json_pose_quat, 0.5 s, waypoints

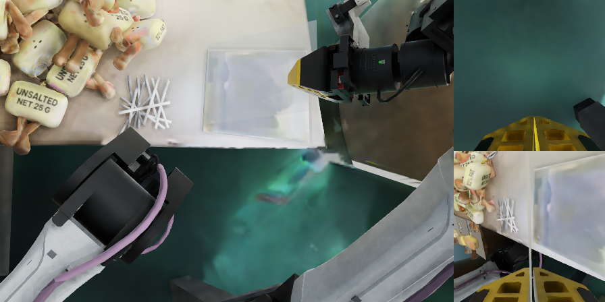R 295 -327 119, 21 66 -72, -18 -70 -69, 2. L 133 -77 -230, -10 -32 -94, -28 -90 33, 0. Camera 149 -26 710, 11 -29 -95, -21 -94 26
{"right": {"position": [0.295, -0.327, 0.119], "rotation": [0.367, -0.920, 0.123, -0.064], "gripper": 0.002}, "left": {"position": [0.133, -0.077, -0.230], "rotation": [0.166, 0.975, -0.146, -0.026], "gripper": 0.000}}

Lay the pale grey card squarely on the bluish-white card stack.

{"right": {"position": [0.294, -0.326, 0.111], "rotation": [0.371, -0.919, 0.117, -0.069], "gripper": 0.016}, "left": {"position": [0.132, -0.075, -0.231], "rotation": [0.163, 0.975, -0.145, -0.029]}}
